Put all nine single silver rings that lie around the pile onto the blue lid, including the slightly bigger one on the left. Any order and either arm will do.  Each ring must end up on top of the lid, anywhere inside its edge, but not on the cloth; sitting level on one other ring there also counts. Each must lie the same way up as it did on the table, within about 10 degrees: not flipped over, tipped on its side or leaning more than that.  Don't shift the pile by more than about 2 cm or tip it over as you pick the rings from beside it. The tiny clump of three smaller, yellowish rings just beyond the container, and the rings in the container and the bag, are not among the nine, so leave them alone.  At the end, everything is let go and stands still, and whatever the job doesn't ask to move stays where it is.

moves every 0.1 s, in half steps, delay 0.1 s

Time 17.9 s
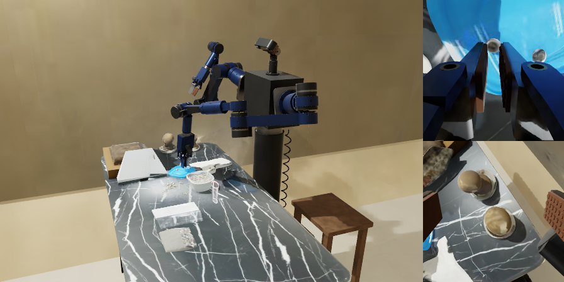C520 R468634819449583480522535591075 L463707713490599512423500436009

L500512500
L500506500500500500513
L500502500499500502513
L500500500500500500509
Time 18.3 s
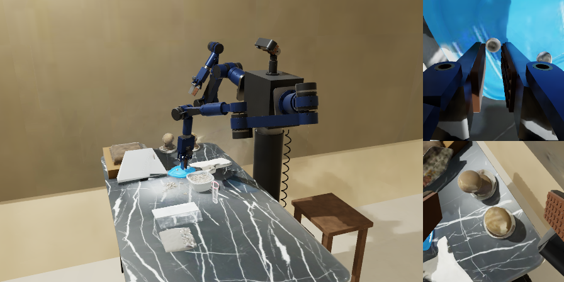C520 R468634819449583480522535591075 L463709713489599512423499436016

hold
hold
hold
hold
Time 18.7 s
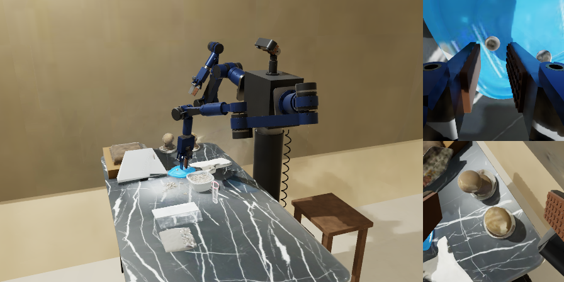C520 R468634819449583480522535591075 L463709713489599512423499437020

L503488499
L503478497499500497500
L498476476497492497500
L497478456499484497500
L495484415498470499500
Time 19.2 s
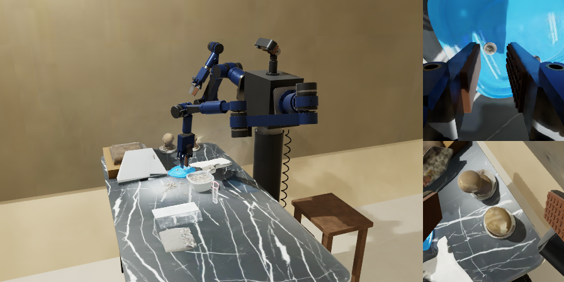C520 R468634819449583480522535591075 L464705710491599511426500433020

L490488380498458499500
L488496370501456498500
L488504370501456498500
L490510405500468500500
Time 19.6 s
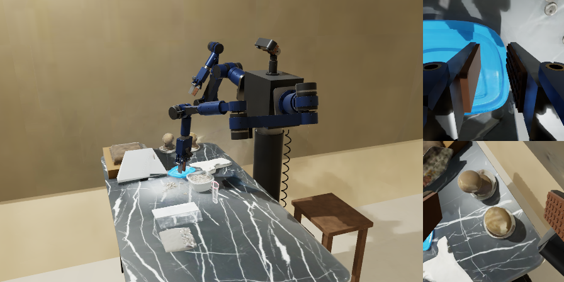C520 R468634819449583480522535591075 L462703686489599507449500414020

L490516439500480500500
L495520473500492500500
L498520493
L500512500
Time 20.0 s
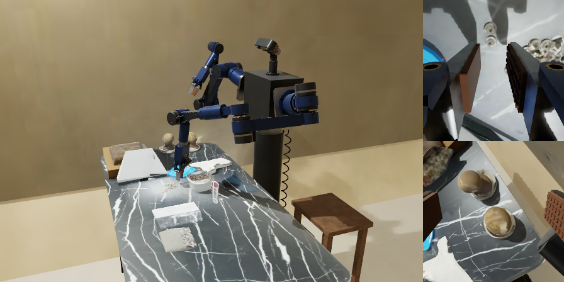C520 R468634819449583480522535591075 L460706674488599505461500408020

hold
hold
hold
L500506500
L499512502
